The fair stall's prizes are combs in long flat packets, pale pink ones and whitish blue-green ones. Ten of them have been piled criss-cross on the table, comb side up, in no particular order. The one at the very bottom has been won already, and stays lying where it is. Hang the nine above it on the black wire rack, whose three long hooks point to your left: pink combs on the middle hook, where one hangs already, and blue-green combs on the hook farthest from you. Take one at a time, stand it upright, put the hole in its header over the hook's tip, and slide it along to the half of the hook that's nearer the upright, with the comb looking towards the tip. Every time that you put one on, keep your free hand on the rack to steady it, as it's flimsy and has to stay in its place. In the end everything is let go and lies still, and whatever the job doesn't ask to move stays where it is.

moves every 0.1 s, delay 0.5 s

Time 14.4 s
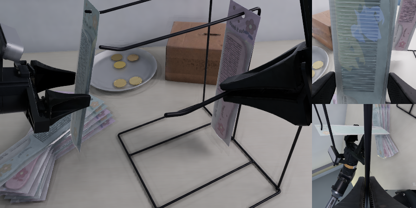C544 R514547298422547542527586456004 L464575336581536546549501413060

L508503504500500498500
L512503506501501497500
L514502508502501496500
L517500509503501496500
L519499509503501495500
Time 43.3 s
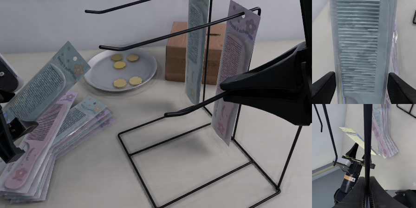C544 R514547298422546542527586456004 L439580330521566572564546439060

L523485500499515478500
L522486501497515479500
L522485504496516480500
L521486505494516482500
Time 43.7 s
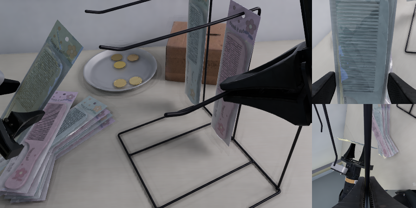C544 R514547298422546542527586456004 L444575331541552575566540437060

L516487504497512488500
L514489504497510490500
L512489504498509491500
L511489505498509492500
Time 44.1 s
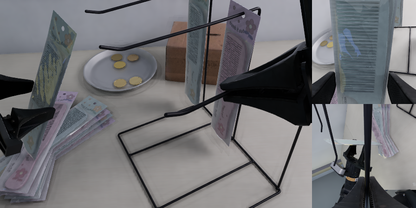C544 R514547298422546542527586456004 L450574331565542564563518424060

L511489506500507494500
L510490506501505496500
L510491507502503497500
L509491506502503498500
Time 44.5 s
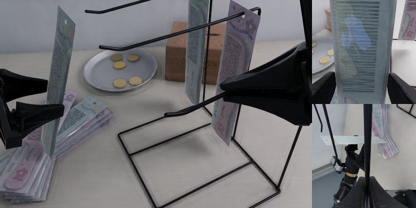C544 R514547298422546542527586456004 L454575331575539553556506417060

L508491504503502498500
L506491503503501498500
L506490503503501499500
L505490502
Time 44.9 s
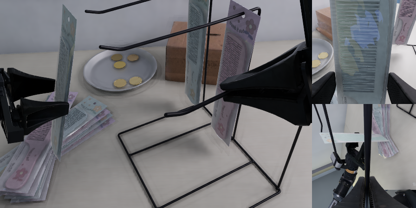C544 R514547298422546542527586456004 L456575332580536548551500414060

L505491502
L503491503
L502491503
L501493502
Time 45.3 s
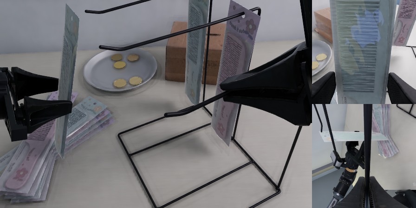C544 R514547298422546542527586456004 L457575333581535547551499414060

L500495501
L500497500
hold
hold
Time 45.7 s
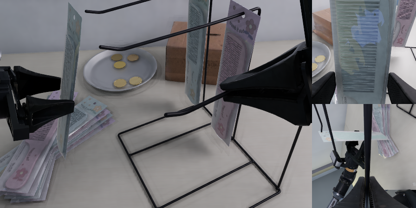C544 R514547298422546542527586456004 L458574333581535546550499413060

hold
hold
L503500501
L505501503
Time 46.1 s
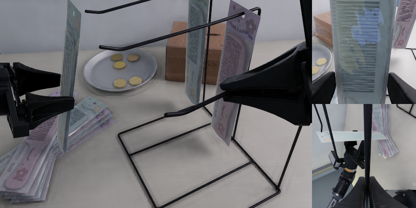C544 R514547298422546542527586456004 L458573333581534547550501413060

L506501504
L505503504
L504506504
L502508503
L501509503
L499508503
L499508502
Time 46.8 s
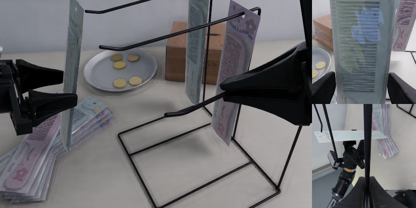C544 R514547298422546542527586456004 L460572334582533547549501413061

L499508502
L499508502
L499507501
L499504501
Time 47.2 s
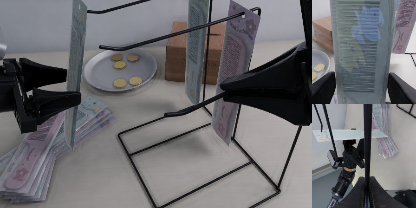C544 R514547298422546542527586456004 L461571334582532547549501413061

hold
hold
hold
hold
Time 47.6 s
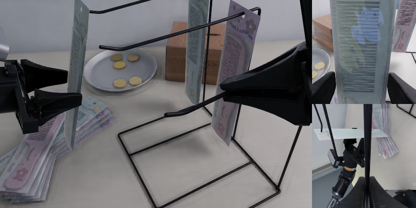C544 R514547298422546542527586456004 L461573335582533547550501413061

L501500500
L503500501
L503501502
L504501502
L504501502
L504501502
L505502503
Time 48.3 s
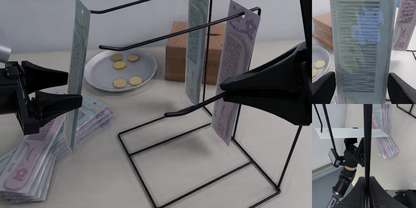C544 R514547298422546542527586456004 L461573335582534547550501413061

L506502504
L504502503
L502500501
hold
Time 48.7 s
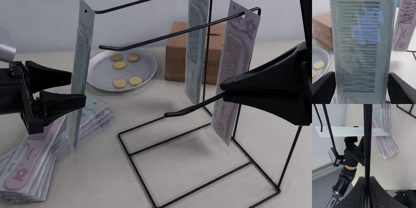C544 R514547298422546542527586456004 L463574335582534547550501413061

hold
hold
L504501502500501498500
L508502504501501497500
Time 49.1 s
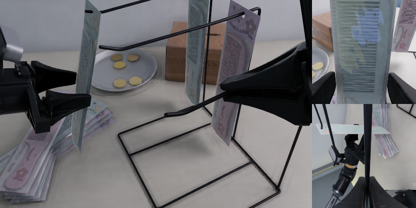C544 R514547298422546542527586456004 L464575336582534547550501413061

L512502506502501497500
L514502506502501496500
L516501507502501496500
L518499508502501495500
L523499511503502495500
L527498513503502494500
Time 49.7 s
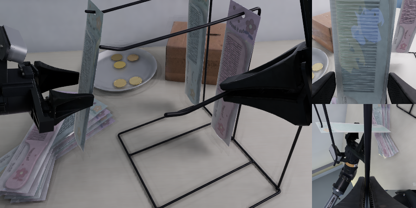C544 R514547298422546542527586456004 L466576337582533547549500413061

L533498516504502492500
L537497518504502491500
L530497514504501493500
L531496515504501493500
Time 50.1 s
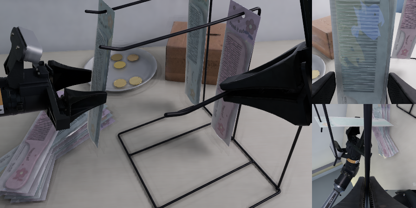C544 R514547298422546542527586456004 L471576340583529547549500413061

L533496517504502493500
L530496514503502494500
L531495514503502494500
L532495515503502493500
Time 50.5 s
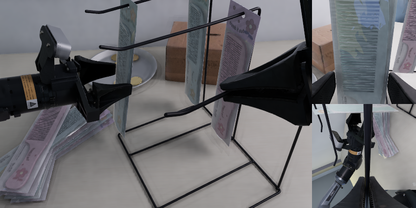C544 R514547298422546542527586456004 L482576345586521546547500412061

L529495514503501494500
L526495512503501495500
L522495511502501496500
L520495510502501496500
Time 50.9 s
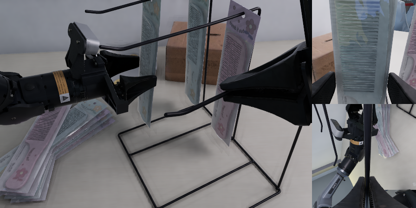C544 R514547298422546542527586456004 L492576350588515545546500411061

L516496508501501497500
L513497506
L510497505
L509497505500501498500
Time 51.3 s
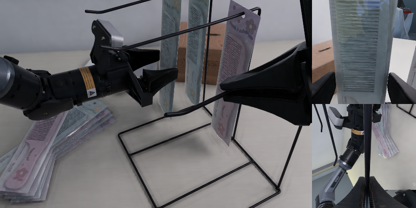C544 R514547298422546542527586456004 L501576355589509545545500411061

L508497504
L508497504
L508497503
L506497503
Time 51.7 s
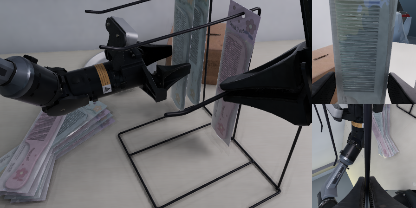C544 R514547298422546542527586456004 L507575357590506544544502410061

L503498502
L501498501
hold
L500498500
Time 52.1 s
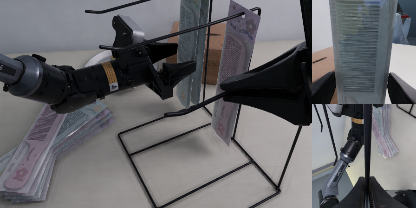C544 R514547298422546542527586456004 L510575359590505543543502410061

L500498500
L500498500
L500498500
hold
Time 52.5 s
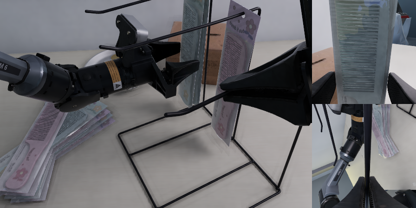C544 R514547298422546542527586456004 L511575359590505543543501410061

L500498500500500500514
L500498500501500500514
L486501493498497502509
L473503487495494505500
L474504488496495505500
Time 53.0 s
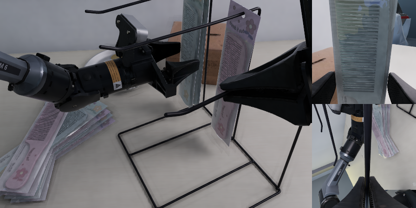C544 R514547298422546542527586456004 L511575359590505543543501410061

L469505489496493507500
L463507488496491509500
L456509485495489511500
L467507490497492508500
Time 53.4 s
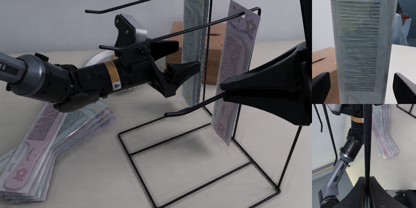C544 R514547298422546542527586456004 L509575357589507544544498410073

L467507490497492509500
L463508488497490511500
L459509485497489513500
L456510485497488515500
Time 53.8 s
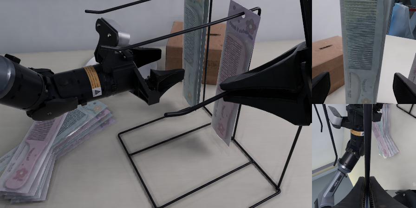C544 R514547298422546542527586456004 L500576353586514549550497414073

L454510485498488516500
L460509488498490514500
L459510488498490515500
L457511487497489517500
